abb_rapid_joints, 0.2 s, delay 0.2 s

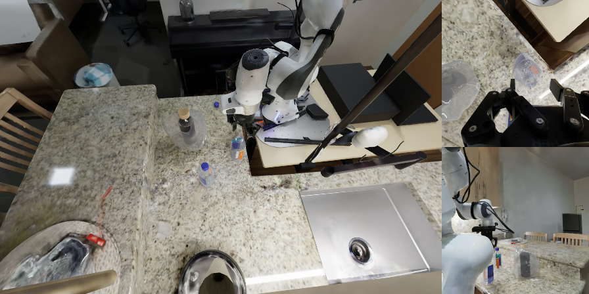R joints 25 -26 20 -151 10 126 -7, 273 -275 202, -1 0 -100, 71 70 -1, 64. Camera 683 -424 823, -49 8 -87, 13 99 1
MoveAbsJ [24.7,-26.2,20.0,-150.9,9.9,126.0,-6.8], vmax, fine, tool0;
g_MoveTo 63.7;

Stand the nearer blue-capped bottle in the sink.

MoveAbsJ [24.3,-22.3,20.9,-152.4,9.9,131.7,-6.7], vmax, fine, tool0;
g_MoveTo 63.6;
